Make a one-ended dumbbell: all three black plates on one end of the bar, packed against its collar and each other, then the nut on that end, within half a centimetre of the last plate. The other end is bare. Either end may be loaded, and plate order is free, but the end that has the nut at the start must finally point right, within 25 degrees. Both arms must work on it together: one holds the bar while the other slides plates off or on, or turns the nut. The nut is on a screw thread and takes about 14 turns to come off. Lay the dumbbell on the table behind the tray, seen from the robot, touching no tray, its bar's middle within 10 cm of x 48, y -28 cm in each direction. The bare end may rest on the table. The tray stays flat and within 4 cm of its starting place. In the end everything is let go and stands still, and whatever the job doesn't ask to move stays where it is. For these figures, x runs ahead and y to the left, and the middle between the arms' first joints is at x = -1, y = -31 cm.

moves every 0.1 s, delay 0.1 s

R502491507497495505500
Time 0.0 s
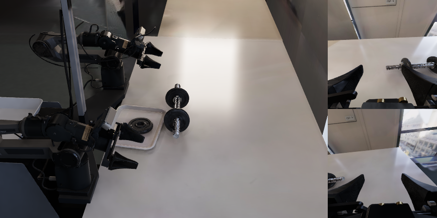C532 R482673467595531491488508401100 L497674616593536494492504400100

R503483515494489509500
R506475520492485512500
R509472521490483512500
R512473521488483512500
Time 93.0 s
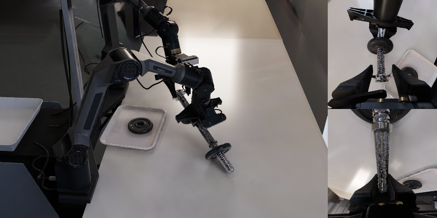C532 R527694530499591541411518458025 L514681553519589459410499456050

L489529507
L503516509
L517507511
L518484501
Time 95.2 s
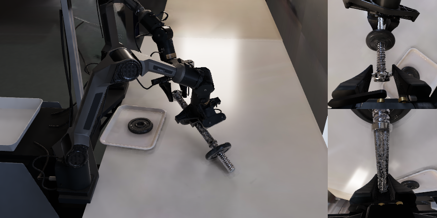C532 R527694530497591540412517455025 L512686555522589460412500452050

R503500501501503500490 L514509512
R503500500501503500490 L521487505
L525464496
L508467488
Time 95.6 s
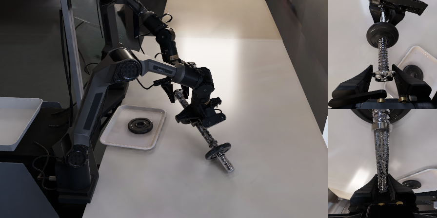C532 R528693531499591541410518460025 L516682555520589459412498453050

R498501499 L490483488
R498501499 L480512497
R498501499 L479528503
R498501499 L483539509
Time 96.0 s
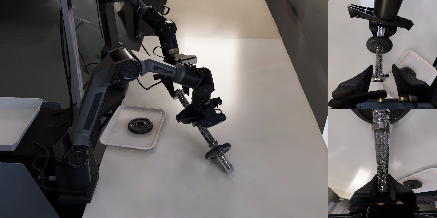C532 R528694530499591541411518458025 L514680553522589459412499452050

L487532508
L499520510
R502499500501503501490 L513510512
R502499501501503501490 L520488505
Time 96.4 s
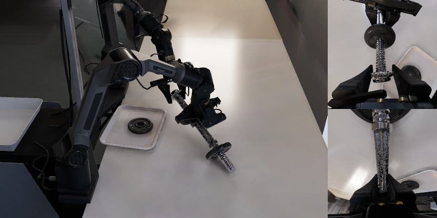C532 R527694530498591541412518457025 L513687556521589460412499452050

L524464496
L508467488
R498501500 L490483488
R498501500 L480512497
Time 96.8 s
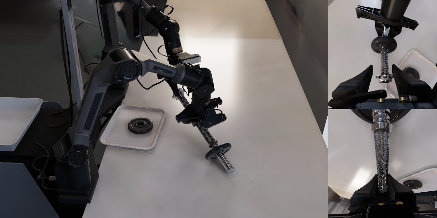C532 R528693531499591542410518460025 L517678553521589459412499452050

R498501500 L479528504
L483539510
L487532508
L499520510
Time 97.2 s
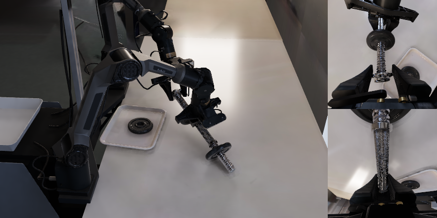C532 R527694530498591541412518456025 L512686555522589460412500452050

R502499501 L513509511
R502499501 L521487504
L525464496
L507467488
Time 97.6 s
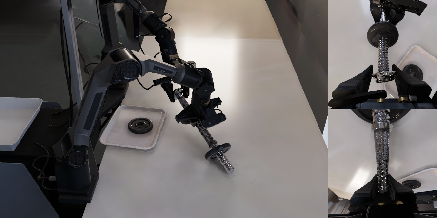C532 R528693531499591542410517460025 L516682556520589459412498453050

L489483489
L480512497
L479529504
L483540509
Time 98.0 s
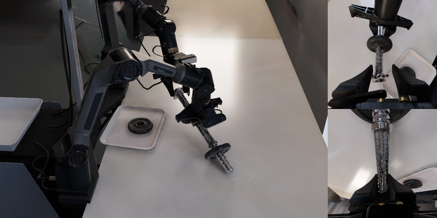C532 R527694530498591541411517459025 L514680554522589459412499452050

L487531508
L499520510
R503499500 L513510512
R503499500 L521487505
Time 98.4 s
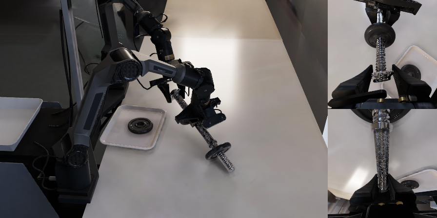C532 R527694530498591541411517457025 L513687557521589460412499452050

L525464496
L508467488
L489483488
R498501499 L479512497
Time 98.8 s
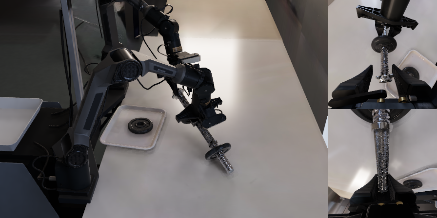C532 R528693531499591542410517460025 L517677554521589459412499452050

R498501499 L479529503
R498501499 L483539509
L488532509
L499523513502499503500
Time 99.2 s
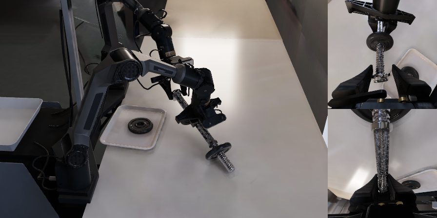C532 R527694530497591541412517456025 L512684555524588459412501452050

R502498500 L513513514
R502498500 L515487502
L513461489
L509465488
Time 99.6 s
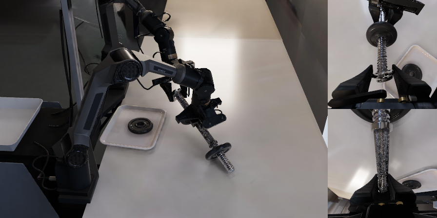C532 R528694530498591542411517459025 L514684557521589460412498452050

L504482495
L499497500
L499500500
hold
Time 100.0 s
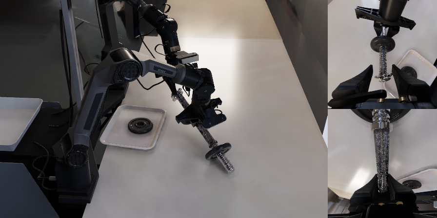C532 R528694530499591542411517459025 L516677555521589460413498451050

hold
hold
L496502496500498500500
L490504493500496500500
L486517497500496499500
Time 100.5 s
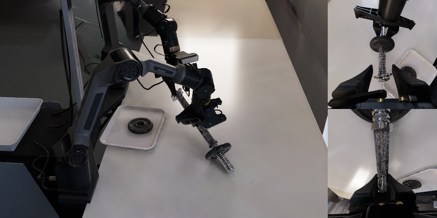C532 R528694530499591542411517459025 L514677553520590461413498450050

L486530504499497499500
L486539509
L490529507
L502517509
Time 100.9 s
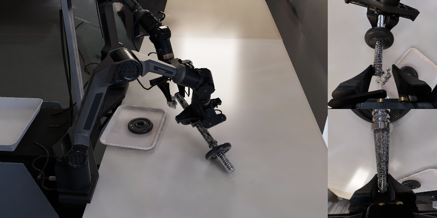C532 R527694530498591541411517457025 L510686555523589461414500448050

L516508513
L523486507
L525464498
L506467489
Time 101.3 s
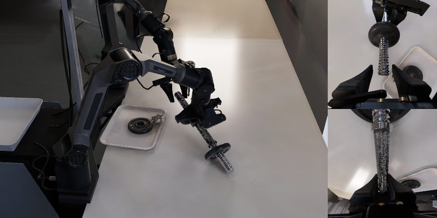C532 R527694530498591541411517459025 L516682556523589460414498449050

L487484488
L478513497
L478529503
L482540509
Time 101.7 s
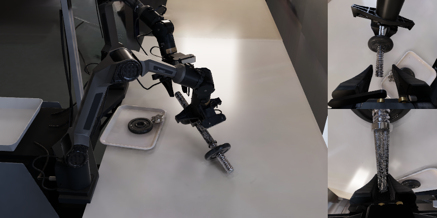C532 R527694530498591541411517458025 L512681554522590461414498449050

L490527506
L504515509
L516507513
L523486507
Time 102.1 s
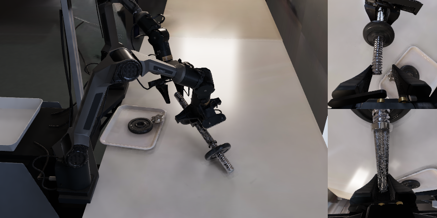C532 R527694530498591541411517458025 L512687557523589461414499448050

L525464498
L506468489
L487485488
L478513497
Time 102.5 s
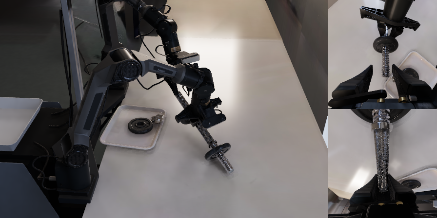C532 R527694530498591542410517459025 L516677554523589460414499448050

L478529503
L482540509
L490528506
L503516509
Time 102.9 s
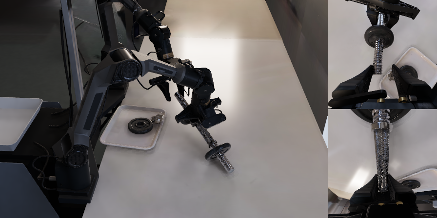C532 R527694530498591541411517458025 L510686556523589461415500448050

L515508513
L516484503
L514461490
L508466488
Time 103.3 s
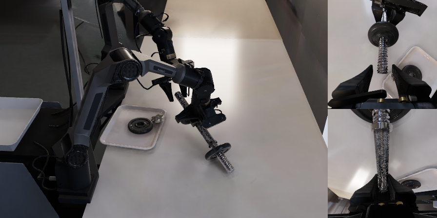C532 R527694530498591542411517459025 L515681556522589460414498448050

L503483495
L499498501
L498501501
hold
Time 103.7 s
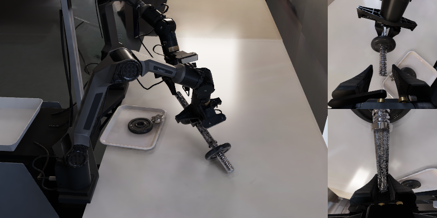C532 R527694530498591542411517459025 L515677554522589461415498448050

hold
hold
L503500494499501499540
L507501487498502498540
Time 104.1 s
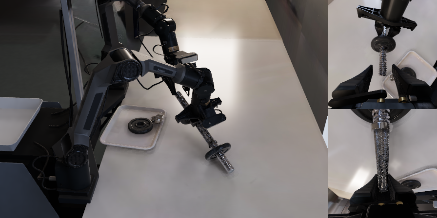C532 R527694530498591542411517459025 L515677554522589461415498448065

L510501483497502497535
L511501482496501497516
L511501483495501498506
L509500488496500498500
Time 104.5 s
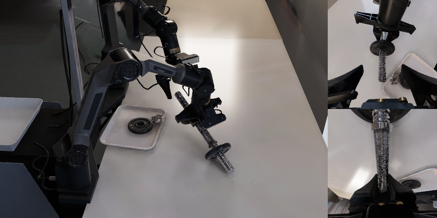C532 R527694530498591542411517459025 L517677550523588458413499450099

L508500489497500498500
L508500490497500498500
L508501489497500498500
L508501489497500498500
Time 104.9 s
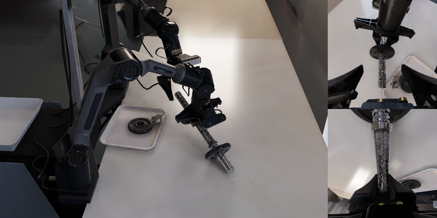C532 R527694530498591542411517459025 L519677548524587456413499451099

L508501488497500498500
L507500491497500499500
L506500493
L505500495
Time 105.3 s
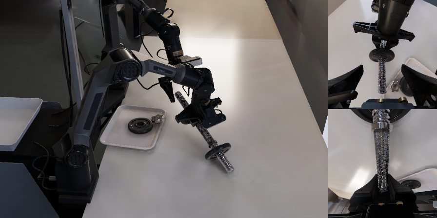C532 R527694530498591542411517459025 L520677545524586455413499452099

L504501497
L504501497
L504501497
L504500498
